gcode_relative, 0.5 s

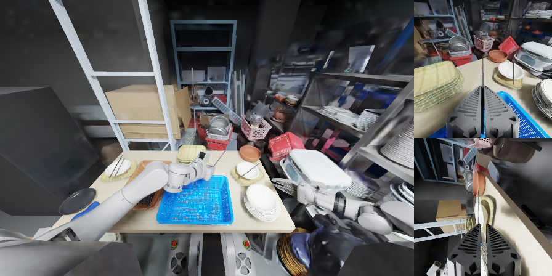R 317 -374 94, 69 63 -35, -27 -23 -94, 15. L 370 -9 152, 67 -41 -61, -52 -86 1, 5. Base. Camera -114 24 683, 84 0 -55, 0 -100 0

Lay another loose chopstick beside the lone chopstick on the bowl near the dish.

T1 G91 G1 X0.0 Y0.0 Z0.0 A0.0 B0.0 C0.0 S16.4
T2 G91 G1 X16.2 Y-61.0 Z-1.0 A0.1 B0.1 C-6.3 S0.0
